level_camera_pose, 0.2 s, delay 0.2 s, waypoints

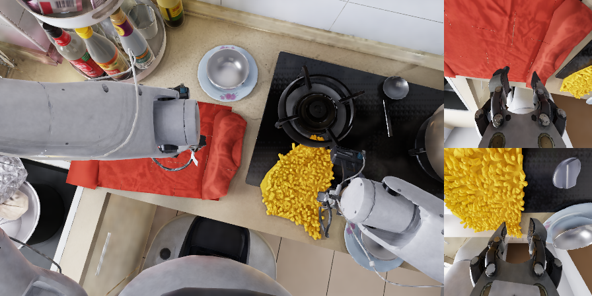R 275 745 -15, 1 100 3, 97 -1 -25, 45. L -86 706 121, 0 100 2, 100 0 6, 43. Camera 807, 0 99 16, 100 0 0
R569686246501600503597499475045 L478676280500600502600500506043

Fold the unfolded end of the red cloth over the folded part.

R569686246501600503597500475046 L485677280500600502600500502044
